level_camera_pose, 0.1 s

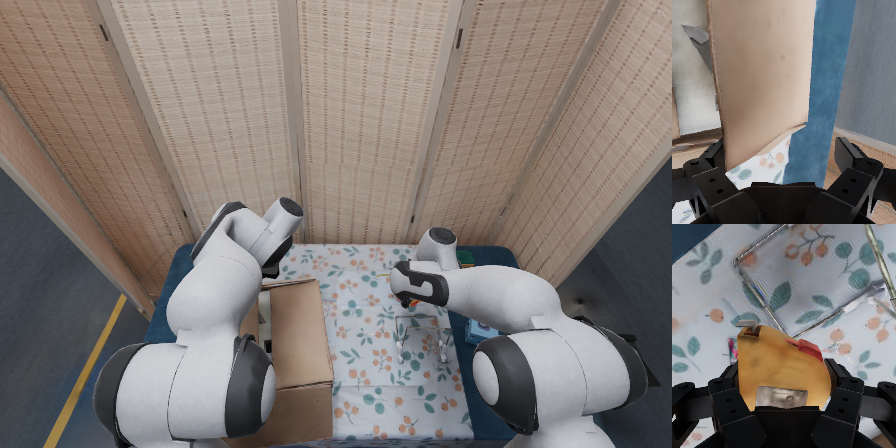R 254 975 576, -7 100 5, -56 0 -83, 63. L -269 861 570, -52 85 -6, -84 -52 -14, 85. Camera 1132, 1 74 68, 100 -1 0
R564744394493600505444500417063 L433715392448585494416448486085

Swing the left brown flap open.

R564744394493600505444500417050 L421704389461592493409461485085
